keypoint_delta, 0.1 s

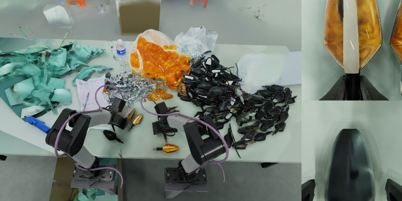R 91 881 408, -2 97 23, 99 -1 13, 80. L -145 883 453, 18 93 32, 84 2 -54, 15. Camera 901, 2 82 57, 100 -2 0

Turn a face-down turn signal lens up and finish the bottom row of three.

R500500500542500505459500495 L503501498487499508513500492
